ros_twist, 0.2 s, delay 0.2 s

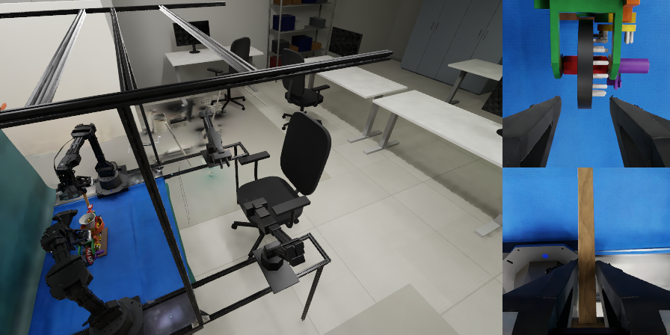R 89 -212 230, -1 -27 -96, 100 -3 -1, 11. L 99 130 200, -1 -26 -96, -100 3 0, 34. Camera -346 1033 1182, -32 -70 -63, -91 42 0

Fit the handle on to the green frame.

right_twist: {linear: {x: 0.000, y: 0.000, z: -0.002}, angular: {x: 0.00, y: 0.00, z: 0.00}}
right_gripper: {position: 0.000}
left_twist: {linear: {x: 0.000, y: 0.000, z: 0.000}, angular: {x: 0.00, y: 0.00, z: 0.00}}
left_gripper: {position: 0.035}
